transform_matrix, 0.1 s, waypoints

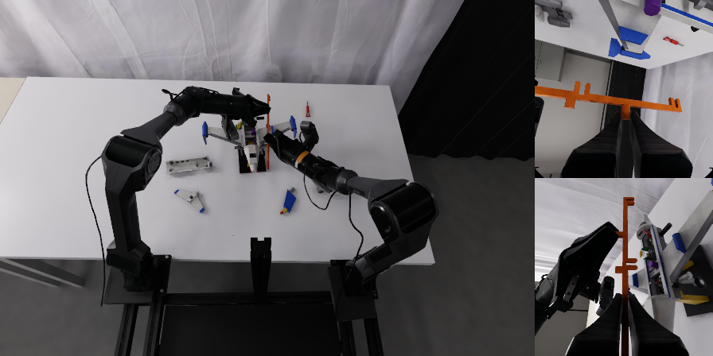R 345 -44 205, 70 66 -26, 1 -37 -93, 7. L 443 -25 224, 29 -87 -40, 92 37 -15, 8. Camera -191 -29 918, 49 -1 -87, 2 -100 2
right matrix: 0.712 0.009 0.702 0.345 -0.651 -0.366 0.665 -0.044 0.263 -0.931 -0.255 0.205; gripper: 0.007
left matrix: -0.274 0.918 0.287 0.443 0.324 0.369 -0.871 -0.025 -0.905 -0.146 -0.399 0.224; gripper: 0.008

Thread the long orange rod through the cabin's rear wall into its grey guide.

right matrix: 0.710 0.012 0.704 0.344 -0.652 -0.368 0.663 -0.045 0.267 -0.930 -0.253 0.206; gripper: 0.016
left matrix: -0.269 0.919 0.286 0.443 0.327 0.367 -0.871 -0.025 -0.906 -0.141 -0.399 0.224; gripper: 0.000
